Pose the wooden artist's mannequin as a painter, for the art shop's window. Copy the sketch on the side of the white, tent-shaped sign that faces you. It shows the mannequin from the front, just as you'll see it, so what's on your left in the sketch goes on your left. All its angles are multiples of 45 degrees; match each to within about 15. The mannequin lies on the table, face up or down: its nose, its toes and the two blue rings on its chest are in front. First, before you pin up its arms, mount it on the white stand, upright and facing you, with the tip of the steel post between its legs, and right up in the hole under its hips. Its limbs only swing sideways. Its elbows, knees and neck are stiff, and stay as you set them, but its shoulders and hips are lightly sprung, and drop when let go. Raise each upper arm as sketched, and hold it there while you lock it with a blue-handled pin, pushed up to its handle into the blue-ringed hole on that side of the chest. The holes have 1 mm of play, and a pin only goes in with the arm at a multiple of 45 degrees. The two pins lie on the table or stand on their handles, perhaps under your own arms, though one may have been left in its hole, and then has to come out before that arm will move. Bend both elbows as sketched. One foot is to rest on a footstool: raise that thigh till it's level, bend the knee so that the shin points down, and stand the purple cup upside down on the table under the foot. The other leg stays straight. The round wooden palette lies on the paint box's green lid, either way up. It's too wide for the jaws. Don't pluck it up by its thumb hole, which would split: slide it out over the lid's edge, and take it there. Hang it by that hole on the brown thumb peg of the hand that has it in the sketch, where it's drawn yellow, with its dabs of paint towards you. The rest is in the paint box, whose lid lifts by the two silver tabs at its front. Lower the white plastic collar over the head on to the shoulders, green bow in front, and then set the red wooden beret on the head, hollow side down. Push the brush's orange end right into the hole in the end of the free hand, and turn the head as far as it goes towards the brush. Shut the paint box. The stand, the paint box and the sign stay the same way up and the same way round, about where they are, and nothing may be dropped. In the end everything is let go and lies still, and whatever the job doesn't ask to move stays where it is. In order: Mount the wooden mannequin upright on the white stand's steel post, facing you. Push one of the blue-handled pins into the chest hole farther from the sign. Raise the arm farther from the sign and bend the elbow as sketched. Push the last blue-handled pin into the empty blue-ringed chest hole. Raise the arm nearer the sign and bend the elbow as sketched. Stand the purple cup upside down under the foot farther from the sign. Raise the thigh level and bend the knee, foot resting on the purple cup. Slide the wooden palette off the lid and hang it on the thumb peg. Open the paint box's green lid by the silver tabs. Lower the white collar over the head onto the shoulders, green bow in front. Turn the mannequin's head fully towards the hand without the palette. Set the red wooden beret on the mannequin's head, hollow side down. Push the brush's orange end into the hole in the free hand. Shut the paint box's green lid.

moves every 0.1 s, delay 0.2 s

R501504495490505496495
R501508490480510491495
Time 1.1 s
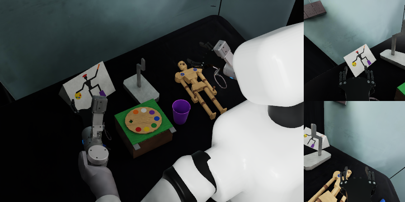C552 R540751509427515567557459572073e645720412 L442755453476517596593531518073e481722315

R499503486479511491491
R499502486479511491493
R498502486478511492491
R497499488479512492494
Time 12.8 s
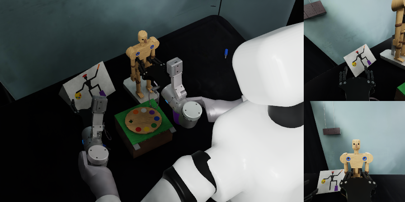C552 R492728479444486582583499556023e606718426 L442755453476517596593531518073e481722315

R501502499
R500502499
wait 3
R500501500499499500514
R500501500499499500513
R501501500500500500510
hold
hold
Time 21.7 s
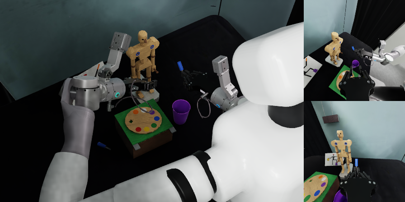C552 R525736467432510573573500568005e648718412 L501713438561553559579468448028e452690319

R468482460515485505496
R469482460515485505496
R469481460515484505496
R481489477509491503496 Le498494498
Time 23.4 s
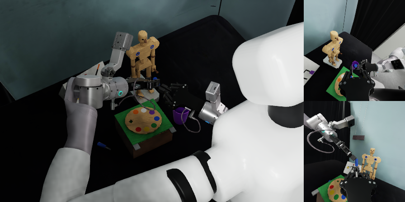C552 R506724442412482545548480586005e642721413 L503716442562553558578465448028e452691322

L505504504e499498505
L505505504e498497505
L504504504
L504502503
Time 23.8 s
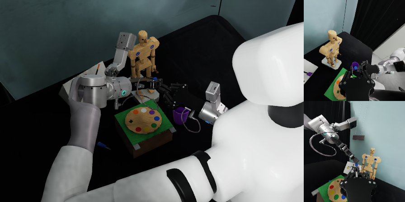C552 R506724442412482545548480586005e642721413 L505718443562553558578465448028e453692324

L503501501
hold
L501500500500500500477
L501500500500500500477
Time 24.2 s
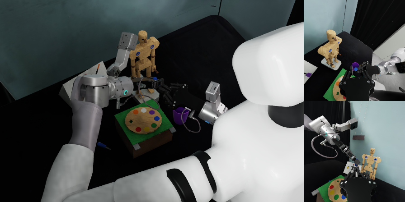C552 R506724442412482545548480586005e642721413 L506719444562553558578465448028e452692326

L501500500500501499486
L501500500500501499495
L501500500500500500495
L501500499500500500495
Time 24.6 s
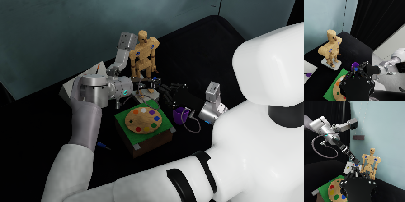C552 R506724442412482545548480586005e642721413 L506719444562552558578464448011e452692326

hold
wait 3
R500500500500500500514
R500500500500500500514
R500500500500500500510
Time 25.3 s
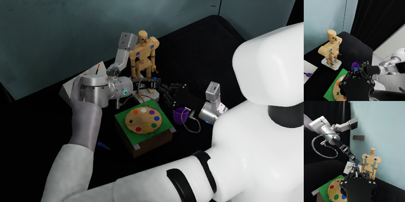C552 R506724442412482545548480586006e642721413 L506719444562552558578465448011e452692326

L498500502
L498500502
L498500501
hold
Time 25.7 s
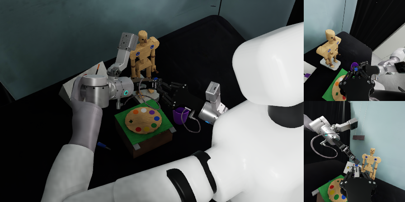C552 R506724442412482545548480586017e642721413 L507719444563552557577464448011e453692326

R505501498
R508501496
R510503495
R508503496
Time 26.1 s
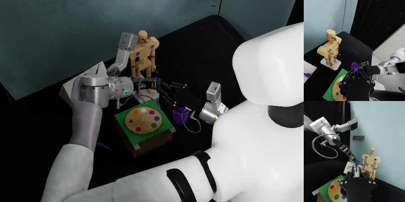C552 R506724442412481545548480586017e642720413 L507719444563552558578464448011e453692326

R508503496
R508503496
R508503496
R506503497
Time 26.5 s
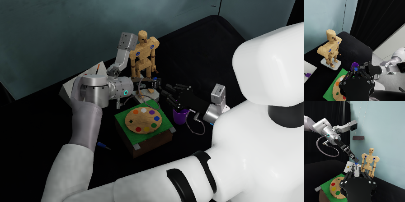C552 R509724440412481545548480586017e645719412 L506719444563552558578464448011e453692326

R503502499
R502502499
R501501500
hold
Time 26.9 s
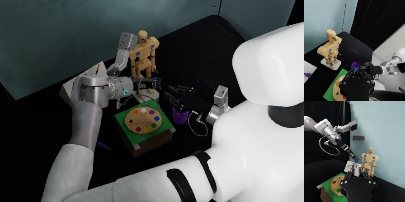C552 R511725439412481545548480586017e647719412 L506719444563552558578464448011e453692325

R512502516500503499500 L501500506509499510490
R523503533500505499500 L502499511519499520490
R523508543499509499500 L508500509521500521490
R517514545497511498500 L508501508521500521490
R506521543494514498505 L508502508521500521490
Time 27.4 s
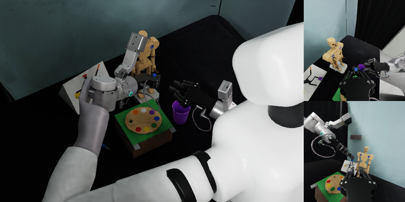C552 R516726447415482549552481583017e649717413 L506718448551552569583490446011e453692324

R496524542493516499505 L508502508520499521490
R484526534491516500500 L508503508520499521490
R477528530490516500500 L510502508521500521490
R471528525489516501500 L510503508520500521490
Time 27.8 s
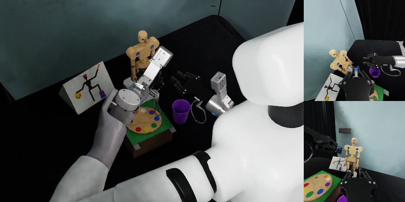C552 R518735465426489567568486572021e643721412 L506717453533540585580536452011e454694321

R469529523489516501500 L509503509520500521490
R479516512494509500500 L507504510520499521490
R492503503498503500500 L507505510520499521490
R500500502 L508505510520499521490
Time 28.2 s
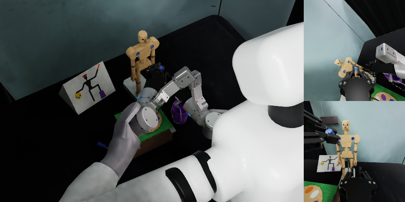C552 R508746474442500582582496558022e624729408 L508715458521519596562573472011e456698323

L506505510520499521490
L506505511520499522490
L505505511520499522490
L503505507511499512490e509512510
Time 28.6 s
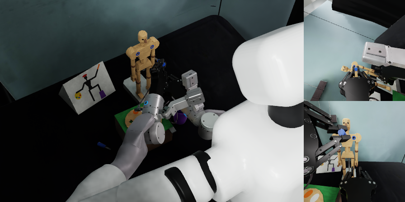C552 R507746474444501583583497556022e621729407 L510714462517493598534594501011e459704328

L501506503e505507502
L501502501
L501502501
hold
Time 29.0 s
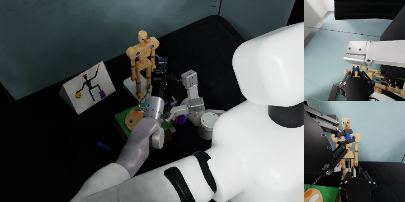C552 R507746475444501583583496556022e621729407 L511715464518482597519597515011e462707332

hold
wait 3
R497500505
R494500509500499500500
R494499510
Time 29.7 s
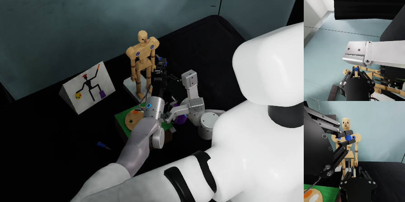C552 R506747475444501583583496556022e621729407 L511715464518482597519597515011e462707332

R495499508500498501500
R495499506
R496499506
R496499506
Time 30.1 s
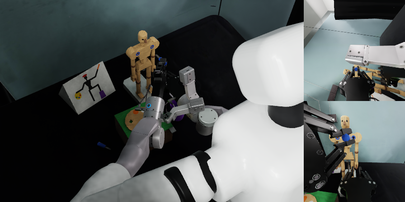C552 R504747478442501582582497558022e619729409 L511716464518482597519597515012e462707332

R495500505
R497500504
R498499501
hold
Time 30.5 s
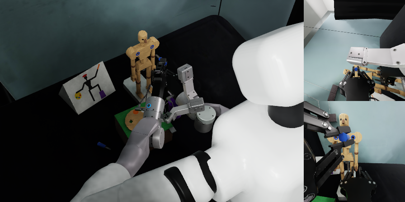C552 R503747481442501582582496558022e617728410 L511716464518482597519597515012e462707332

R499500500499500500487
R499500500499500500487
R499499499500500501492
hold
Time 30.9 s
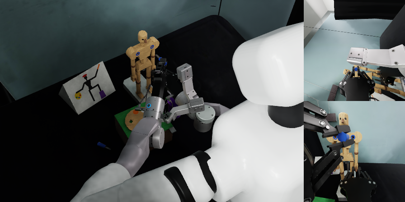C552 R503747481442501582582497558013e617728410 L511716464518482597519597515012e462707332

hold
hold
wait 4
R511498508503500496500 L499499509
R523497516505500492500 L497498518
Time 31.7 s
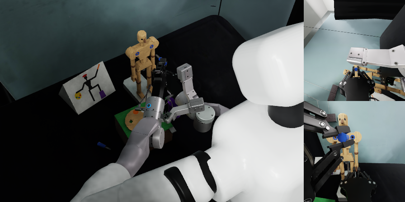C552 R503747481442501582582497558009e617728410 L511716464518482597519597515012e462708332

R530493522507500490500 L494496519
R530489522507500491500 L492497514
R528485521507500491500 L495499507
R527482521507501490500 L498499503
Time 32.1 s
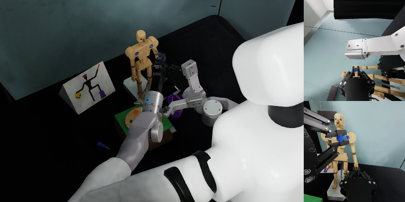C552 R510745486442501581580485558009e624726414 L510715470518482597520597514012e463708336

R525478520507501491500
R523475518507500491500
R520472516507500491500
R517470514507501491500
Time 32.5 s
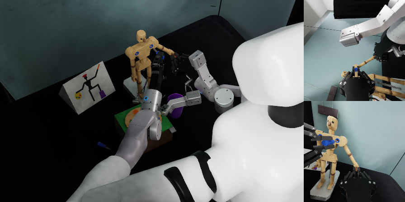C552 R520738493442501581577469556009e634721418 L510715471518482597519597514012e463708337

R510480509505501495500
R507481507504500496500
R507481506504500494500
R507479506504500495500
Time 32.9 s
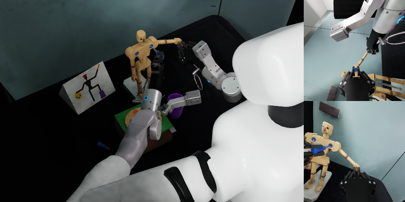C552 R524728497442501581573457553009e640716422 L509715471518482597519597515012e463708337

R505485505503500497500
R504488504502501497500
R503489503502501497500
R503489503502500498500
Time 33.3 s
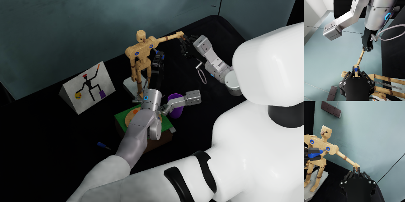C552 R526722498442501581570451551009e642713424 L509715471518482597519597515012e463708337

R503490503502500498500
R503491503502501497500
R503491503502501497500
R503491503
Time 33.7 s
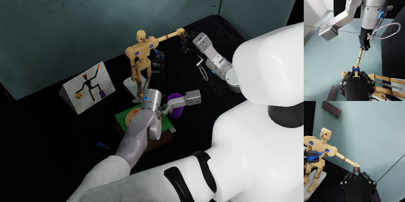C552 R526719498442501581569447550009e643712425 L509715471518482597519597515012e463708337

R502494502
R502497502
R502499502
R502499503
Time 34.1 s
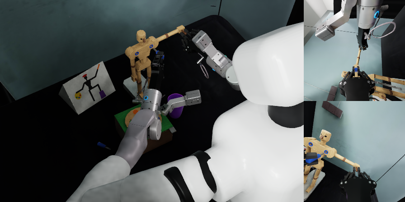C552 R526717498442501581568445549009e643711426 L509715471518482597519597515012e463708337

R502499503
R502499502
R502500501
hold
hold
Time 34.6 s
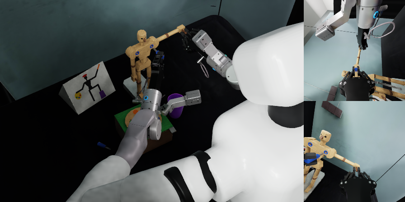C552 R527716498442501581568445549009e643711426 L509715471518482597519597515012e463708337

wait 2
R500502500500500501500 L499500502499501499490
R500504500499500503500 L498499504498501499490
R500504500 L497498505498501499490
R500503500 L497498505
R500502500 L496498505
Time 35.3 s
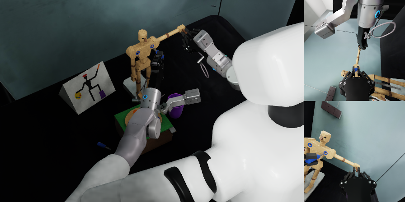C552 R527717499442500582569447549009e643711426 L509715472519484597521597512012e463708337

R499502500 L496499505
L496499506
L495500506
L496499504
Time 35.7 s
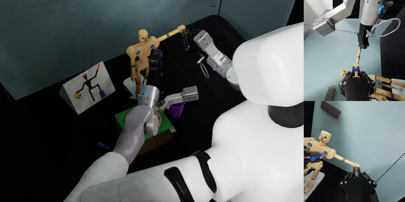C552 R527717499442500582569447549009e643711426 L508715474519484597521597511012e463707338

L496499504
L496499506
L496499506
L496499505
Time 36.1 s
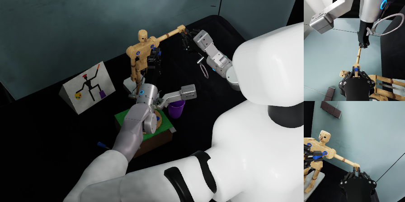C552 R527717499442500582569447549009e643711426 L507715476519484597521597511012e463707340

L495499506
L495499505
L497499503
L498499501
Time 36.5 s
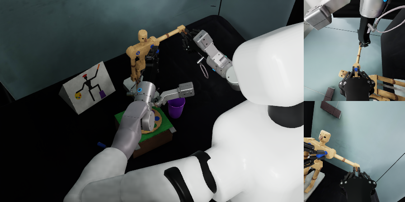C552 R527717499442500582569447549009e643711426 L505715478519484597521597511012e463707341

L500500500
hold
L500500499
hold
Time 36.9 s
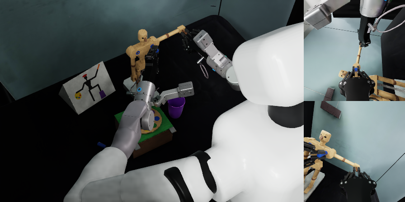C552 R527717499442500582569447549009e643711426 L505715479519484597521597511012e463707342

hold
L500500499500500500514
L500500499500500500511
L500500500500500500508
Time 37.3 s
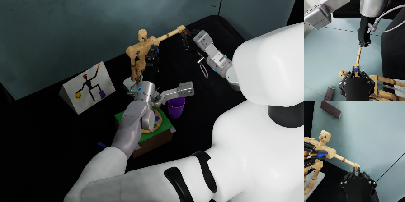C552 R527717499442500582569447549009e643711426 L505715479519484597521597511012e463707342

hold
hold
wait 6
R500500500500500500491 L496503486499501500500
R500500500500500500491 L491506472497502500500
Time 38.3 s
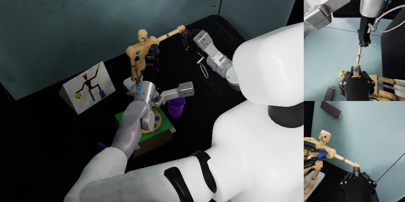C552 R527717499442500582569447549009e643711426 L505715479519484597521597511021e463707340

R500496500504500494492 L478515466486506501500
R500492500509499487493 L469521465476510502500
R499489501511499485493 L460517465475510504500
R499489501511499485493 L460514465475510504500
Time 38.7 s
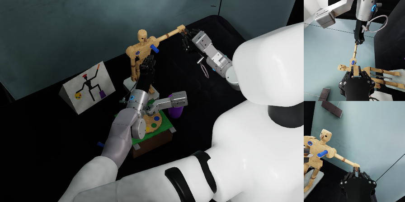C552 R527716499442500582566441547009e643710427 L500721468526499597522597495021e458701331

R498489500511499485493 L461516466475511504500
R498490499510499485493 L460515467475511504500
R498490499510500485493 L459518468474510504500
R497490498511499485493 L461518469475510504500
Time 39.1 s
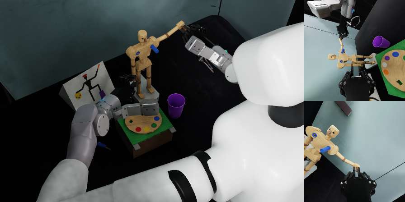C552 R526712498441500581550422537009e644705431 L486731453541537583513588454021e450685320

R496490498511499485493 L466523470475509504500
R496491498510499485493 L469527471474509504500
R495491498510499485493 L475530471473509503500
R495491497511499485493 L478532473473509503500
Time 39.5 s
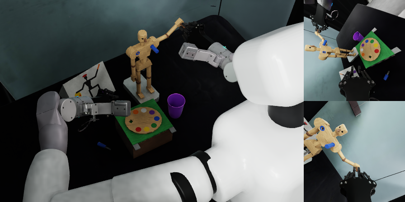C552 R524709497440501580531408524009e643700435 L472741438549567555499564423021e448680323

R495492497510499486493 L483538474473509503500
R495493497509500487493 L486541475473508503500
R498496499505500493493 L492545475473507502505
R499498500 L496546477473506503505
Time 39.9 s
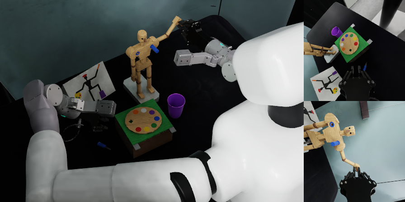C552 R522706496440502580510401510009e642695440 L464756425551584516486527405021e449680338

R500499501500500500517 L495528486484504504500
R501499501500500500517 L492508495495502504500
R501499501500500500513 L496500499
hold
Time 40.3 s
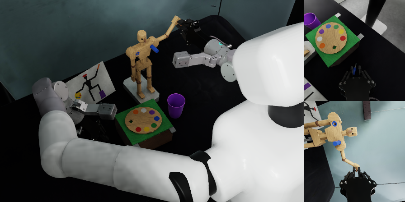C552 R522705496440502580507401508016e641693441 L462770417549587489479500402025e453679356

hold
hold
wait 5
R505500493 L504506499499498500500
R509500488 L506510499499497500500
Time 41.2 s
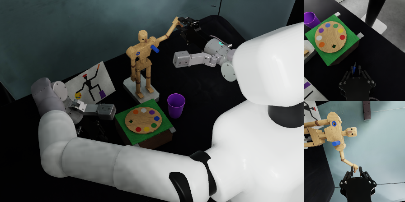C552 R522705496440502580507401508024e641693441 L462770417549587489479500402025e453678356

R510501488 L507511498500497500500
R508501491 L506509498500497500500e499493502
R506501493 L505508498e500490505
R505501495 L501505498
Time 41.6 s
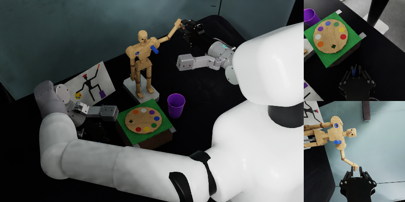C552 R525705492440502580507401508024e644692440 L464773418549587491483500401025e453679355

R503501498 L503504500
L504505500500499500500
L505507500
L504507499e502495506
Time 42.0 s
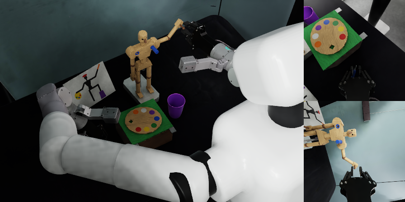C552 R526705490440502580507401508024e645692439 L465775417549587491484499401025e453677357

L502504499e501494506
L498501499
L500501500500500500474
L500502501500500500474
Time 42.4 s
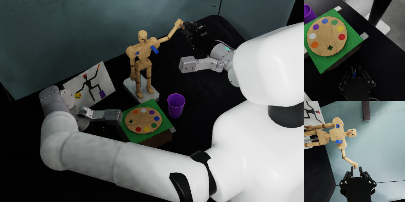C552 R526705490440502580507401508024e645692439 L466777417549587491484499401025e453676358

L501501500500500500485
L501501499
hold
hold
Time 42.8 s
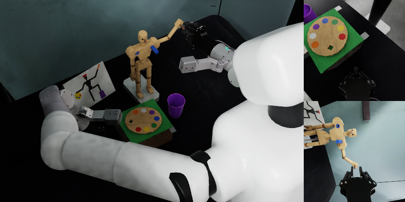C552 R526705490440502580507401508024e645692439 L466777417549587491484499401000e453676358

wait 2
L500501500500500500526
L500501500500500500526
L500501500500500500521
L500500500500500500505
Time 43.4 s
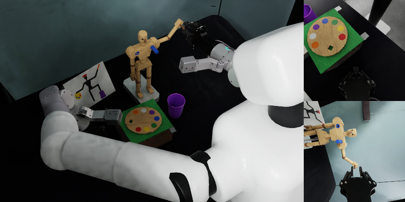C552 R526705490440502580507401508024e645692439 L466778417549587491484499401012e453676358

hold
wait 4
L496492501
L491484501
L488479502
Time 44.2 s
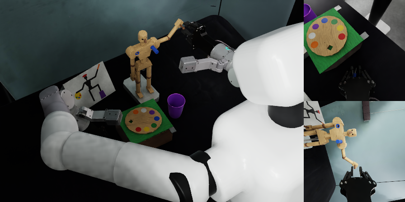C552 R526705490440502580507401508024e645692439 L466777417549587491484499401025e453676358

L489479503
L493487503e499488503
L497494502e500492504
L498499499
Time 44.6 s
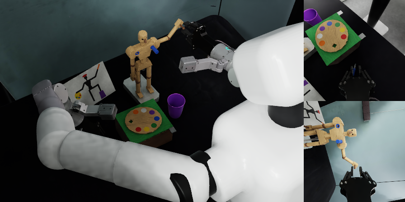C552 R526705490440502580507401508024e645692439 L462771417549586491485499401025e452673357

hold
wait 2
R499500495492498509500 L500500501500508500500
R498501490483496519500 L499500502500516500500
R499501487479496523500 L499501504500518500493
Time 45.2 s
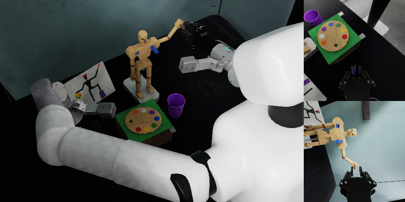C552 R526705490439502579509401510024e646693439 L462770417549587490482499402025e453671359

R500501487479496522500 L500501505500518500493
R499500487480496522500 L500501503500510500495e513498521
R499500488480496523500 L496501500499503502500
R499501487479496523500 L497500500
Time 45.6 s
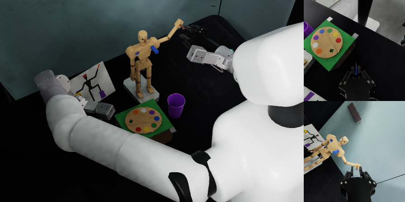C552 R525705485433505574537415538024e649699433 L462770418546586479459500409019e458674368

R499501487479496522500
R498500487480495522500
R498500487480495523500
R499501487479496523500
